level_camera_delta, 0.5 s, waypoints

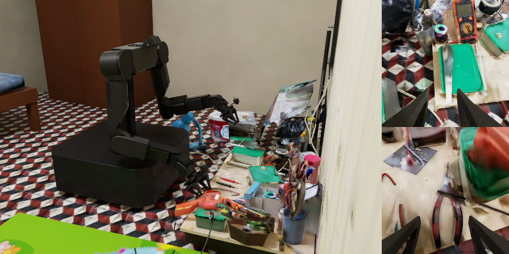R 66 839 1416, 61 66 -44, -60 1 -80, 66. L 262 670 1918, 66 67 -33, -45 0 -89, 37. Base. Camera 878, 0 34 94, 100 0 0

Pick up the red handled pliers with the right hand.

R498520488500500500502 L500500500500500500501 B500500500
